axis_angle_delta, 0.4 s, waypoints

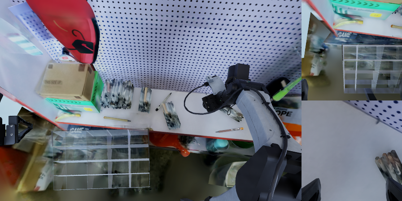R 413 -319 114, 36 2 -93, 31 -94 10, 74. L 266 358 297, 45 -1 -89, 0 -100 1, 98. Camera 108 -30 706, 48 -2 -88, -5 -100 0

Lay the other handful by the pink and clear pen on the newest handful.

right position: -2.0 -12.4 -1.2; rotation: -0.12 0.39 0.91 23.3; gripper: 6.9
left position: 0.0 0.0 0.0; rotation: -0.04 -0.88 -0.48 0.1
